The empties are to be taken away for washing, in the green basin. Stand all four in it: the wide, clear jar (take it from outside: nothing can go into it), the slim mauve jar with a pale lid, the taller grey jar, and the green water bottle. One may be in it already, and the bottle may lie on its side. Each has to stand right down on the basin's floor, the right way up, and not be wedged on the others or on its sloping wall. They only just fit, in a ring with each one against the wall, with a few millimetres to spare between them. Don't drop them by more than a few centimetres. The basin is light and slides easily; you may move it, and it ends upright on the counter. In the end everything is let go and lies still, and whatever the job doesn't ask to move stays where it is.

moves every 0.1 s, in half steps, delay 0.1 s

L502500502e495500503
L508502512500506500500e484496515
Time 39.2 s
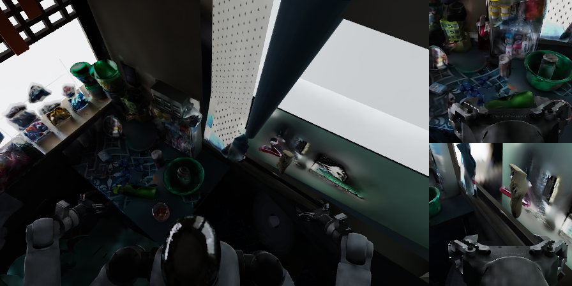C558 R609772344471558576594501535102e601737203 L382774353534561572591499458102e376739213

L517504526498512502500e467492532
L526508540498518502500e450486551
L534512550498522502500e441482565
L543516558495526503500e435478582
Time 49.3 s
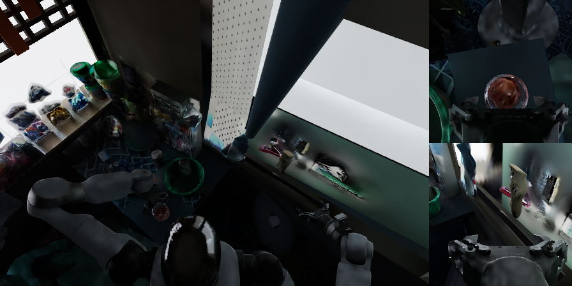C558 R609772344471558576594501535102e601737203 L436825347513598488427501432101e366696318

L500526502
L498520500
L498514502
L500514502
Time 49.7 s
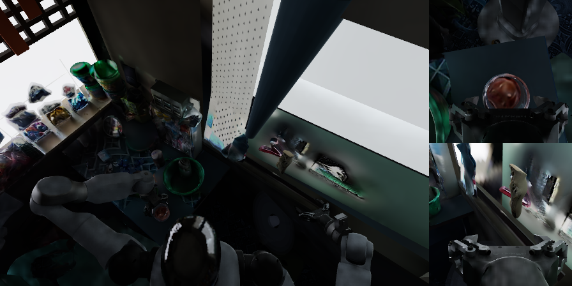C558 R609772344471558576594501535102e601737203 L436828347513598488427501432101e367697321

L498512502500500502460
L498506500500500502460
L500500502500500500460
L500500500500500500460
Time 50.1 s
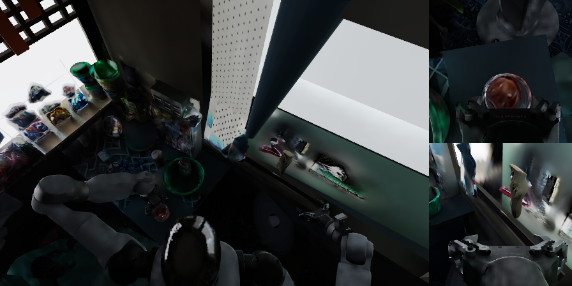C558 R609772344471558576594501535102e601737203 L436830347512598488427501432087e367697321

L500492500500500500460
L500484500500500500460
L504476501
L506472499
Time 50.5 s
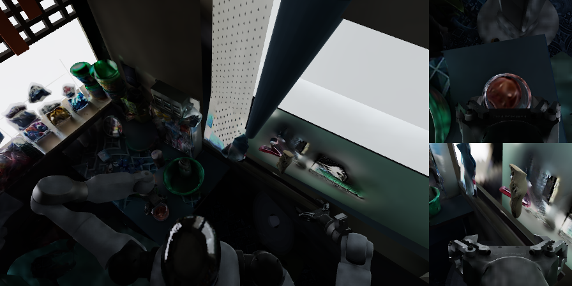C558 R609772344471558576594501535102e601737203 L436828348512599488427501432087e367696320

L506470499
L506468499
L506476499
L512478503
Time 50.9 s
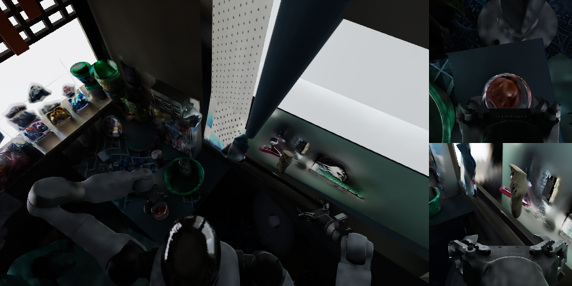C558 R609772344471558576594501535102e601737203 L437822348512599488427501432087e366694318

L516478501498498498490
L520474504
L518474504500498500490
L520474504
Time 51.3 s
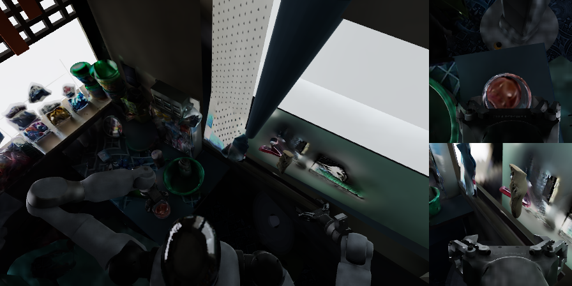C558 R609772344471558576594501535102e601737203 L439818348513598488428501431087e367693318

L520476502500498500490
L518474504
L512482503
L514482503
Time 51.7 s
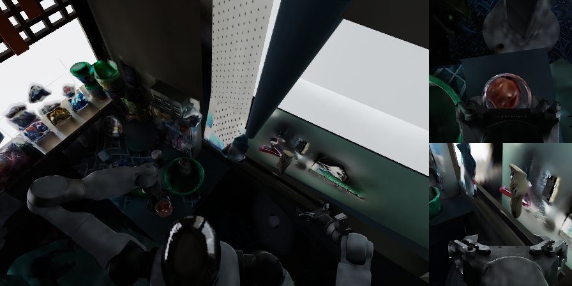C558 R609772344471558576594501535102e601737203 L443813349513598488429501430087e368691319

L516478501500498500490
L520474504
L518474504500498500490
L518474504
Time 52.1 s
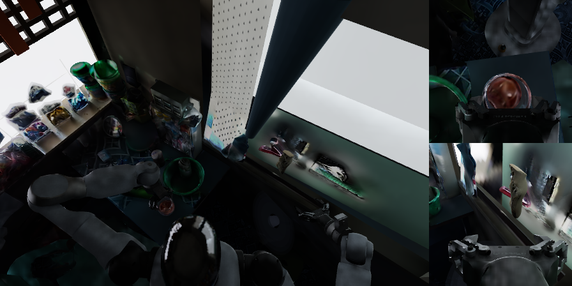C558 R609772344471558576594501535102e601737203 L446809350513598488430501429087e369689319

L518474504500498500490
L520474504
L513482505
L511482505500498500490
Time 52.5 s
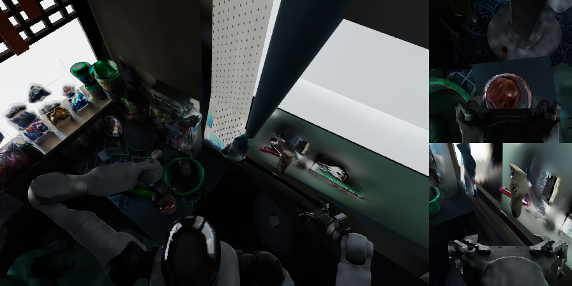C558 R609772344471558576594501535102e601737203 L449804351514598488430501428087e371686320

L514480503
L519474506
L517474506500498500490
L513482507
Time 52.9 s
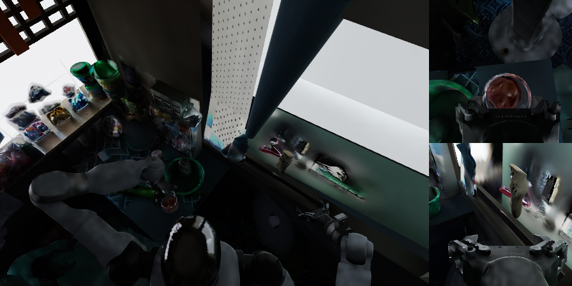C558 R609772344471558576594501535102e601737203 L452800351514598488432501427087e372685321

L505492503
hold
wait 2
L502498509500498502490e507494506
L507496532497494503490e526484522
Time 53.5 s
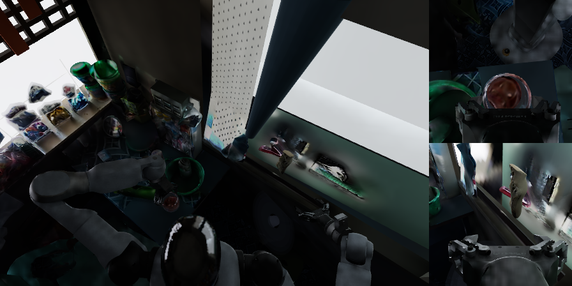C558 R609772344471558576594501535102e601737203 L453799352513598488432501427087e374683322

L514494567495488503490e552472542
L525490600497484503490e576464555
L541486623499482504490e595464562
L559482632502484500490e609468565
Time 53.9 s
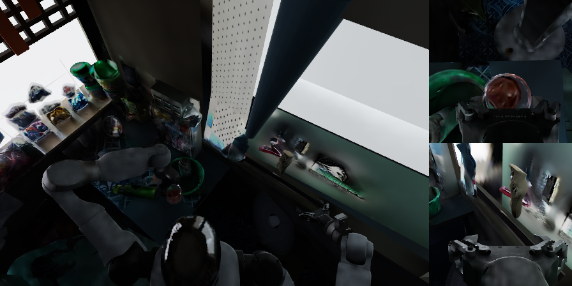C558 R609772344471558576594501535102e601737203 L459797368512598486439496421087e388678331

L572478632506484499490e610476557
L574476620509488498490e600484546
L569478595507492495490e583492534
L546486561505494497490e553496520
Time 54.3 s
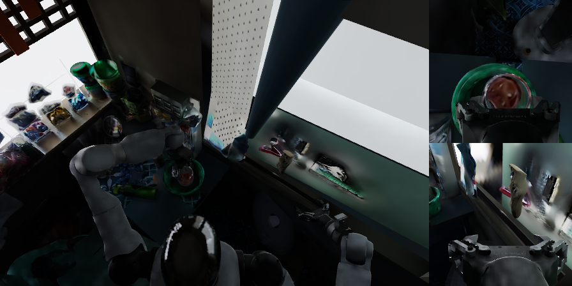C558 R609772344471558576594501535102e601737203 L474792389515598490446500416087e406673341

L516496528e523500509
L503500507
hold
hold
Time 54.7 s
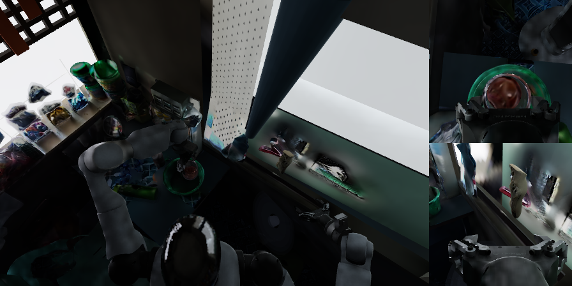C558 R609772344471558576594501535102e601737203 L476792393515598491447501415087e411673343

hold
L504512501
L506524501
L504522501
L502520502
L499524504
